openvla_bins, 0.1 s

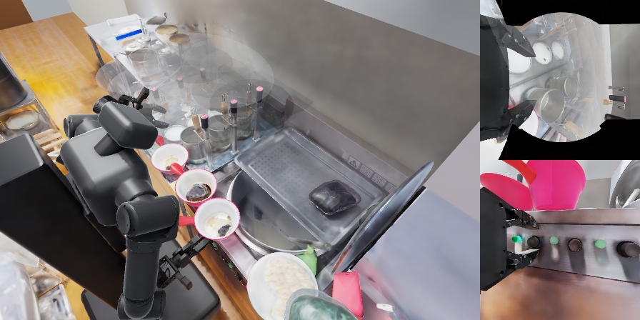R -158 359 1230, 72 -52 46, 4 69 72, 56. L -368 -213 1421, 79 20 58, 27 74 -62, 108. Camera 1078, 0 -66 -76

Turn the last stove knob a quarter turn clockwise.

128 127 129 122 131 124 132 128 128 128 128 128 128 255
